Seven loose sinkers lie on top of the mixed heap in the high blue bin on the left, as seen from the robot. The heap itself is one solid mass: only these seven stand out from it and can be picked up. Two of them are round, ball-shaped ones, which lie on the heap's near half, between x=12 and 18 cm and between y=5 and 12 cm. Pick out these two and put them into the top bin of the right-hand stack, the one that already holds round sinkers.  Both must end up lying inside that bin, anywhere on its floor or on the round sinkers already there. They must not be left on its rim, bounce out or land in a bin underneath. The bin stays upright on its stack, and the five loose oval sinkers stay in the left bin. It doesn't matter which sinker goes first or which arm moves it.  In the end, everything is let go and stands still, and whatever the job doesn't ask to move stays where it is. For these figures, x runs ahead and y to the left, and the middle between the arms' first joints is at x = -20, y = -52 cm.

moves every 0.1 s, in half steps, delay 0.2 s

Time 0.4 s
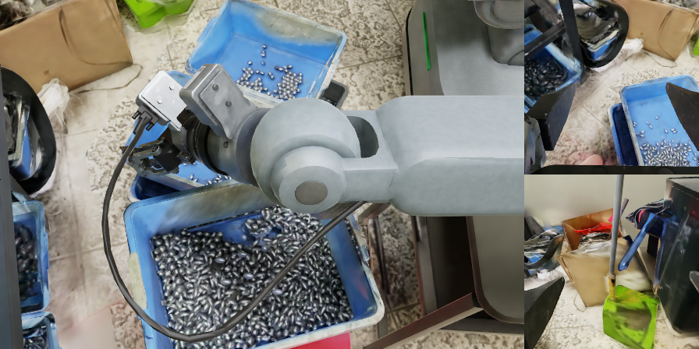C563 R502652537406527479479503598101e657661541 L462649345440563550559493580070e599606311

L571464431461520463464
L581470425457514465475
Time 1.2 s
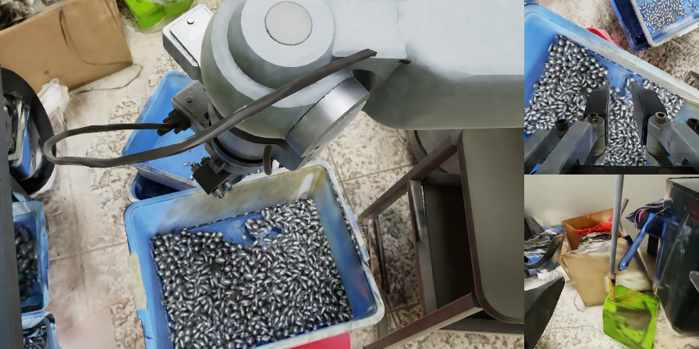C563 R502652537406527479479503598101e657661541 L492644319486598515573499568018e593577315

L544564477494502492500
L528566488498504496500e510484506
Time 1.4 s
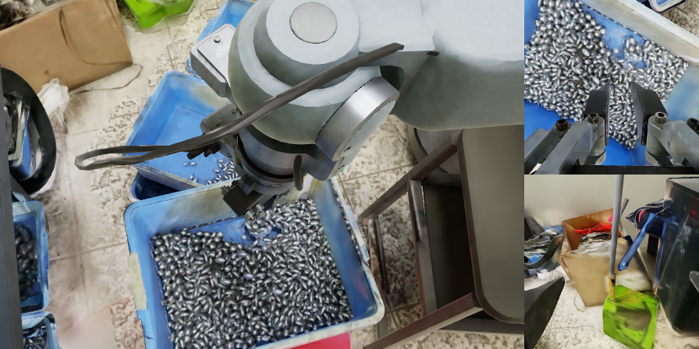C563 R502652537406527479479503598101e657661541 L500648312492599508573500568018e597574316

L514558496e500472510
L510550494498504498500
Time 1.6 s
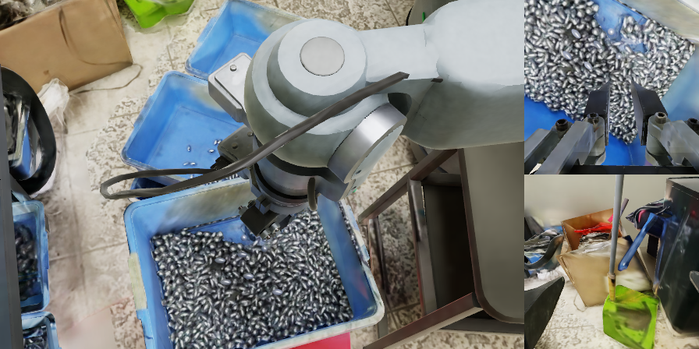C563 R502652537406527479479503598101e657661541 L503655311494600507574500568018e599574316

L504530502
L504512504e500492502
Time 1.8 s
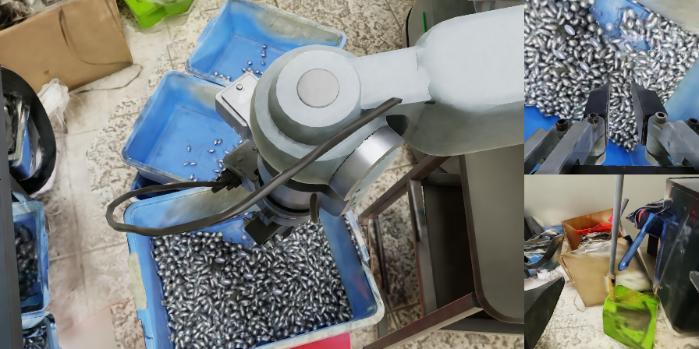C563 R502652537406527479479503598101e657661541 L504660310494600506574500567018e599572316

Le500488504
hold
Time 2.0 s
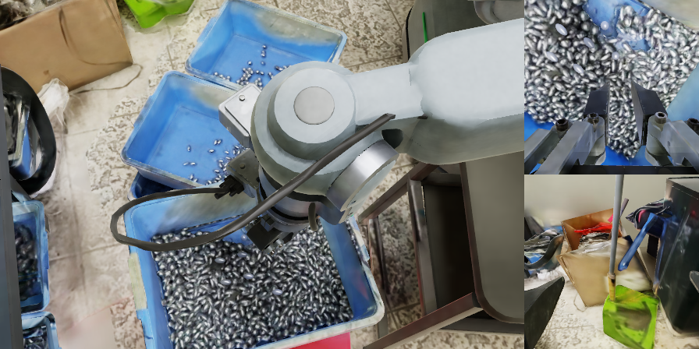C563 R502652537406527479479503598101e657661541 L505663310495600507575500566018e599572316

hold
hold
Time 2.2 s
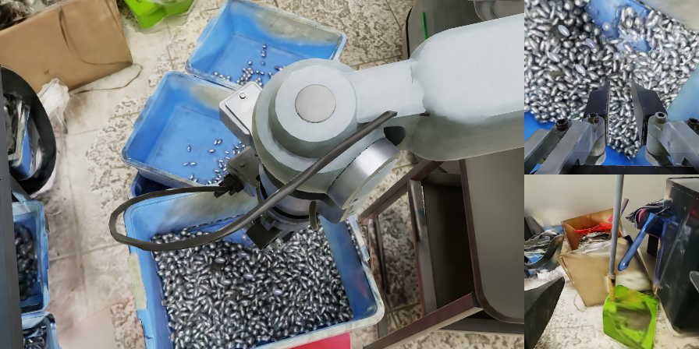C563 R502652537406527479479503598101e657661541 L504662310494600506575500566018e599571317

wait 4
L494512504
L488522508
L486534512e478490504
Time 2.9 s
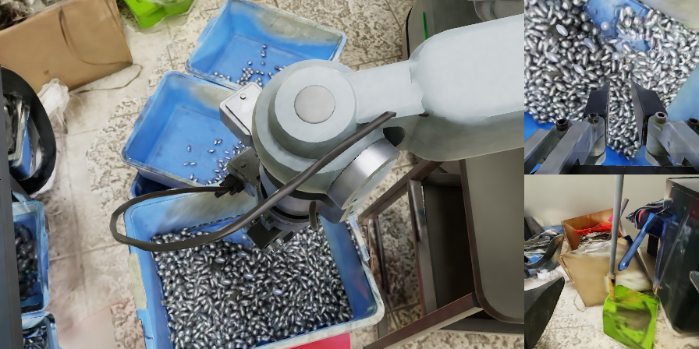C563 R502652537406527479479503598101e657661541 L504663310495600506575500566018e598572316

L484538512e474482508
L494536506
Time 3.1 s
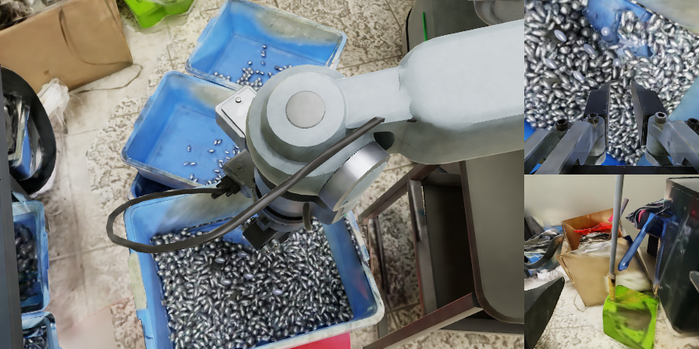C563 R502652537406527479479503598101e657661541 L503666311494600507575500566018e597572316

L498532506
L498522504e488488506
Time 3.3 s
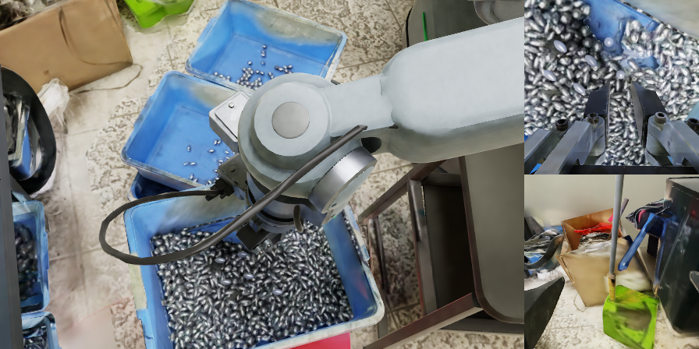C563 R502652537406527479479503598101e657661541 L502670312494600506575500566018e595571317

L498514502e486478510
L502506496500500500482
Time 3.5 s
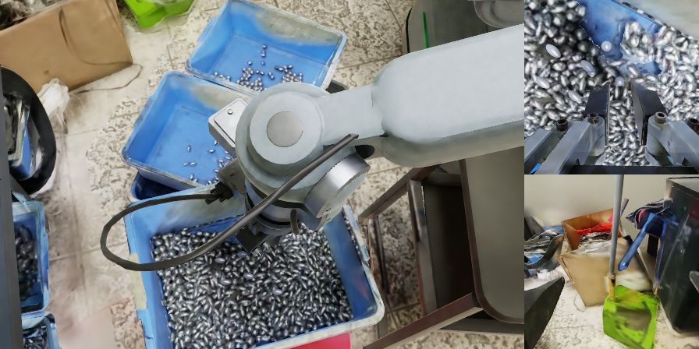C563 R502652537406527479479503598101e657661541 L501673313494600507575500566018e593571317

L502504500500500500482
L500500498500498500491
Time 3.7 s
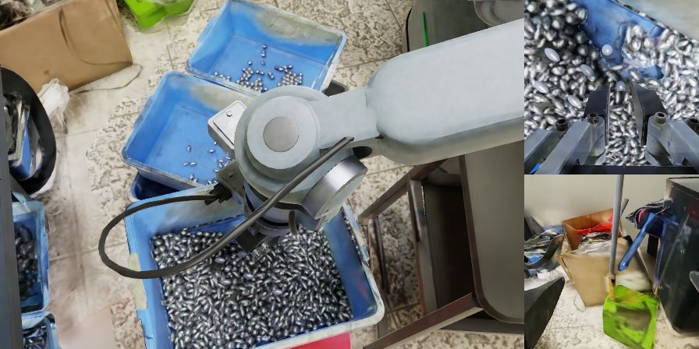C563 R502652537406527479479503598101e657661541 L501674313494600507575500566014e592569318

L500500500500498500494
L500500500500500500494
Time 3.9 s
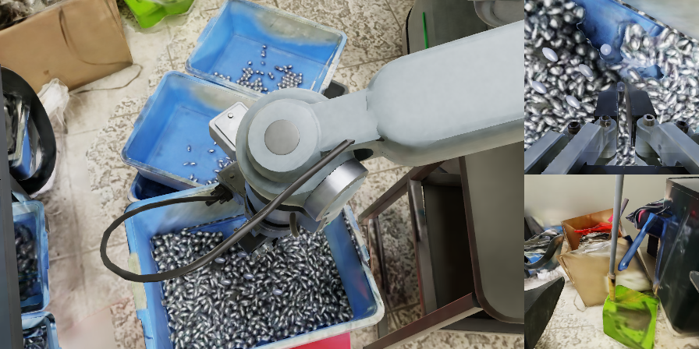C563 R502652537406527479479503598101e657661541 L501674313494600507575500566007e592569318

L500500500500500500494
L500486498
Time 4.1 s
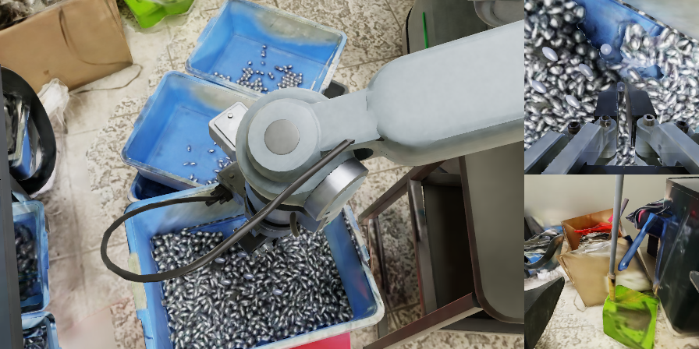C563 R502652537406527479479503598101e657661541 L501674313494600507575500566007e592569318

L500474498
L500448498
L500432498e500438528
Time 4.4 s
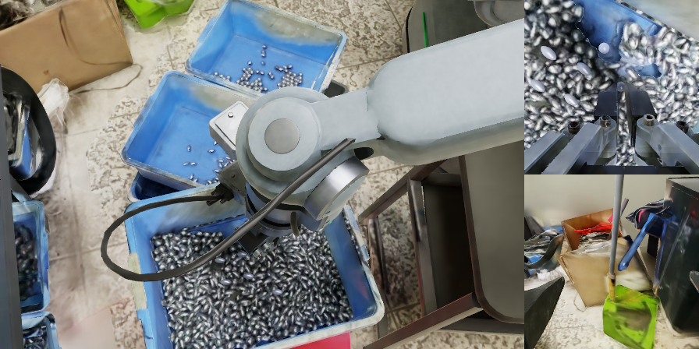C563 R502652537406527479479503598101e657661541 L502673313495600507575499566007e592568318

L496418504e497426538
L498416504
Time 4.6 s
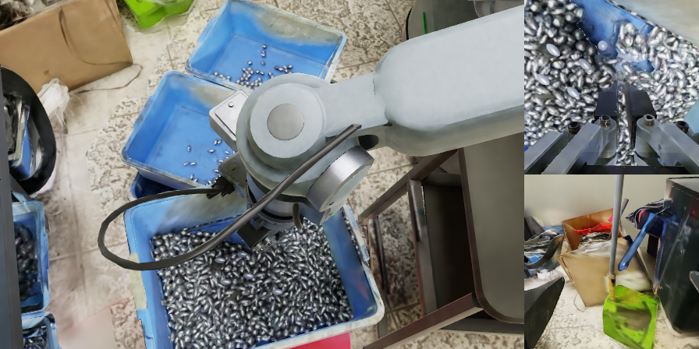C563 R502652537406527479479503598101e657661541 L502667314495600507575499566007e593565320

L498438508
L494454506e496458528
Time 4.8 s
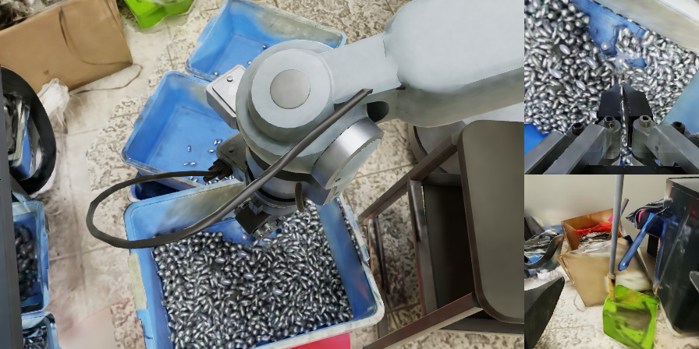C563 R502652537406527479479503598101e657661541 L502659314495600507575499566002e593558323

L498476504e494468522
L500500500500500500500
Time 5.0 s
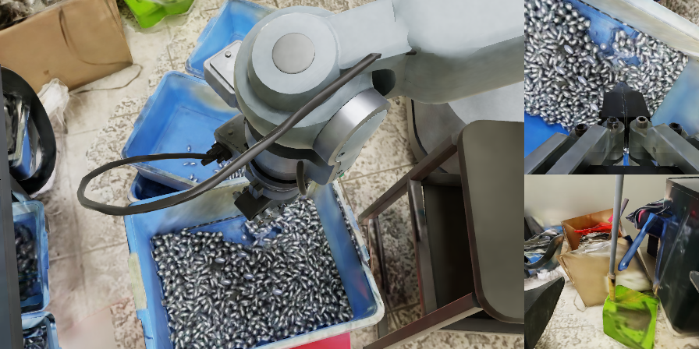C563 R502652537406527479479503598101e657661541 L501653316495600507575499566000e593554326

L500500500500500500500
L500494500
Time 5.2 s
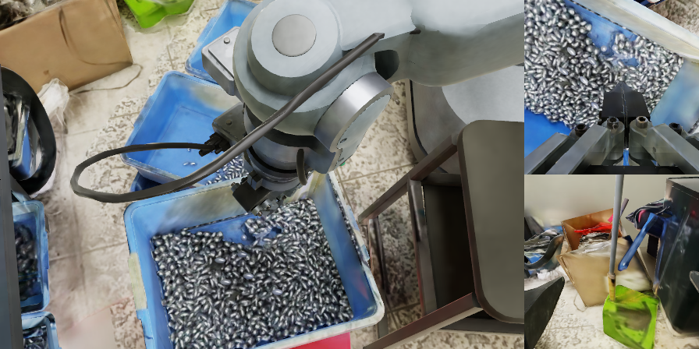C563 R502652537406527479479503598101e657661541 L501652316494600507575500566000e592551328

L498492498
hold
